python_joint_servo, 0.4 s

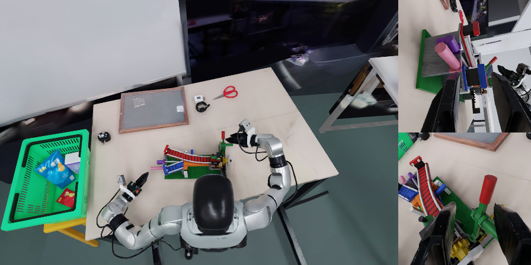R joints -53 -47 10 9 56 71 38, 360 -90 179, 39 78 -49, 70 -60 -39, 38. L joints 19 51 42 19 -85 73 -51, 214 287 111, 82 -57 -7, -7 -22 97, 29. Camera -153 31 1095, 51 2 -86, -1 -100 -2
right.servo_j([-0.928, -0.815, 0.169, 0.155, 0.969, 1.238, 0.671])
right.gripper.move(0.038)
left.servo_j([0.333, 0.889, 0.730, 0.327, -1.484, 1.278, -0.893])
left.gripper.move(0.029)

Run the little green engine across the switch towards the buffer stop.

right.servo_j([-0.659, -0.823, 0.241, 0.102, 0.751, 0.530, 1.168])
right.gripper.move(0.039)
left.servo_j([0.535, 1.152, 0.964, 0.081, -1.354, 1.219, -1.004])
